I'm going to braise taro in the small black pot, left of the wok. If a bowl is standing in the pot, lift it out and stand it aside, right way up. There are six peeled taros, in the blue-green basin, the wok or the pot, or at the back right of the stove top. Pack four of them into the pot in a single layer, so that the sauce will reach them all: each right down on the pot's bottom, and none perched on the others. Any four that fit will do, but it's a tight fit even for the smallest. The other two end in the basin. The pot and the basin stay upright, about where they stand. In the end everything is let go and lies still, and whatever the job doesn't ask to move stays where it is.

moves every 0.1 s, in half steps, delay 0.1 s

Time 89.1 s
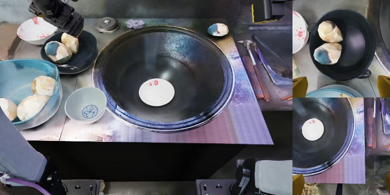C555 R569556337500587549600501499093 L440586380488586550586534462076

R511550582507504499500 L435536437477522482510
R516574619509506498500 L409550409474530472506
R516580645513508497500 L407556388473538465500
R518576654517508496500 L427546384483546457500
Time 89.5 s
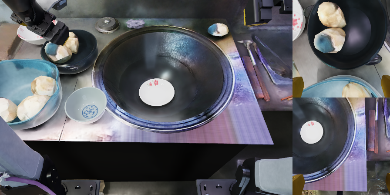C555 R570564346499588548600502498093 L426592373496591541587524456085

R521570654522510495500 L441532388494550453500
R523566653525512495500 L458526400503546453500
R522568651525512495500 L473528411505544456500
R520570650523512494500 L498528432508538462500
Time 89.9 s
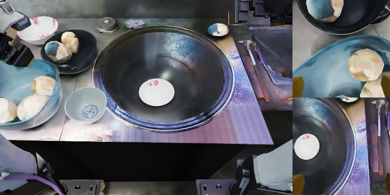C555 R573578367501585552600502495093 L408597358516592537583507445085

R519572651523510494500 L511530447506532466500
R519572651522510495500 L525520464504524473500
R520564652525512495500 L532512476502518477500
R518542644526510494500 L534508482500512482500
